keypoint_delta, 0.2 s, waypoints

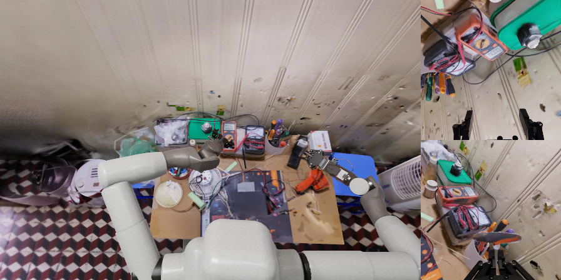R 423 1050 435, -62 35 71, 54 -47 70, 4. L 56 1020 502, 25 72 65, -79 -24 56, 69. Camera 1361, -1 90 43, 100 1 0

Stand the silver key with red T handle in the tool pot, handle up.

R501494519503484510502491503 L500500500497499502504501497
